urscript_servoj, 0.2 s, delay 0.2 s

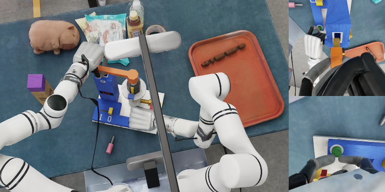R joints 86 -99 -26 -106 -47 76 -56, 289 -22 60, 13 -4 -99, 33 94 1, 5, tips 4 100 114, -12 108 146, -14 79 83, -30 81 74, -49 81 77. L joints -71 -43 -31 -115 -21 26 72, 431 75 317, -19 -43 -88, 91 -41 0, 17, tips 3 94 119, 26 112 142, 27 71 84, 38 79 72, 51 86 60. Camera -53 46 1417, 31 -7 -95, -22 -98 0
servoj([1.4936, -1.7327, -0.4545, -1.8464, -0.8187, 1.3312, -0.9728]) # right
rq_move(242) # right
set_thumb([0.004, 0.100, 0.114]) # right
set_index([-0.012, 0.108, 0.146]) # right
set_middle([-0.014, 0.079, 0.083]) # right
set_ring([-0.030, 0.081, 0.074]) # right
set_little([-0.049, 0.081, 0.077]) # right
servoj([-1.2434, -0.7430, -0.5441, -1.9994, -0.3731, 0.4561, 1.2643]) # left
rq_move(213) # left
set_thumb([0.003, 0.094, 0.119]) # left
set_index([0.026, 0.112, 0.142]) # left
set_middle([0.027, 0.071, 0.084]) # left
set_ring([0.038, 0.079, 0.072]) # left
set_little([0.051, 0.086, 0.060]) # left

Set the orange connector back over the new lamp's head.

rq_move(244) # right
set_thumb([0.004, 0.100, 0.115]) # right
servoj([-1.2144, -0.7813, -0.5548, -2.0040, -0.3329, 0.4842, 1.2595]) # left
rq_move(255) # left
